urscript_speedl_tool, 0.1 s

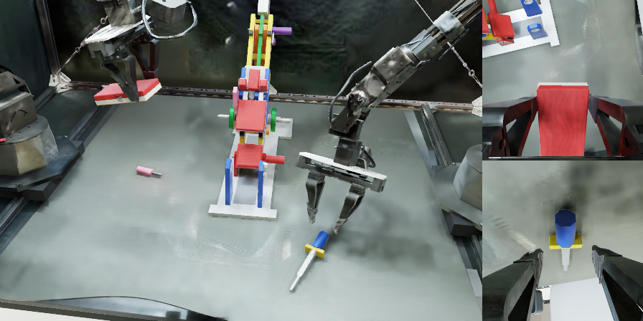R 146 540 606, -24 89 -39, 86 0 -51, 37. L -163 332 706, 24 97 -9, -35 0 -94, 51. Camera 587, 0 56 83, 100 0 0

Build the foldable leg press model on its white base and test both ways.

speedl(in_tool([0.006, 0.000, 0.016, 0.00, -0.01, -0.04]), a=5) # right
rq_move(116) # right
speedl(in_tool([0.000, 0.000, 0.000, 0.00, 0.00, 0.00]), a=5) # left
rq_move(213) # left
